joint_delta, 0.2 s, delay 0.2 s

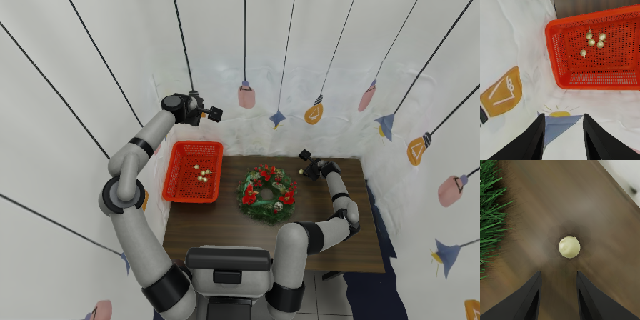R joints -34 44 -34 -66 12 25 -51, 535 -332 55, 27 34 -90, 76 -65 -2, 31. L joints -118 34 -99 -70 33 10 -68, 521 163 460, 26 0 -97, -95 18 -26, 33. Camera -106 -37 1244, 51 3 -86, 4 -100 -1

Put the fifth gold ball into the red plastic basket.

R497494504504494498497502 L500500500500500500500501
